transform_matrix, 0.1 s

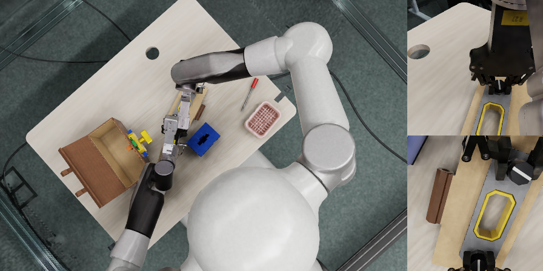R 393 -152 39, 1 0 -100, 78 62 0, 18. L 350 -48 35, 48 -60 -64, -77 -63 1, 21. Camera 182 -22 1421, 5 -4 -100, -67 -74 0
right matrix: -0.622 0.783 0.007 0.393 0.783 0.622 -0.002 -0.152 -0.007 0.004 -1.000 0.039; gripper: 0.018
left matrix: 0.414 -0.773 0.481 0.350 -0.492 -0.635 -0.596 -0.048 0.766 0.010 -0.643 0.035; gripper: 0.021

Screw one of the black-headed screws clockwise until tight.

right matrix: -0.215 0.977 0.000 0.391 0.977 0.215 0.002 -0.153 0.002 0.001 -1.000 0.038; gripper: 0.000
left matrix: 0.415 -0.772 0.482 0.350 -0.492 -0.636 -0.595 -0.048 0.765 0.010 -0.643 0.035
